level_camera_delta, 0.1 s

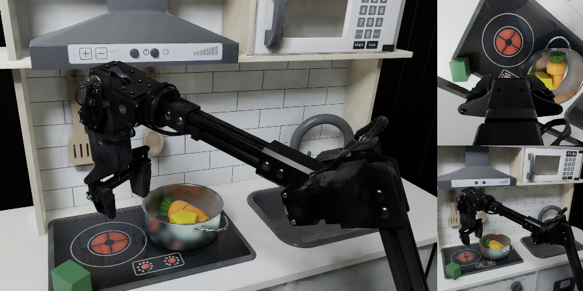R -112 255 438, 2 99 14, 57 -12 81, 46. Camera 356, 2 38 93, 100 -4 0

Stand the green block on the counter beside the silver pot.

R479508469493500501501
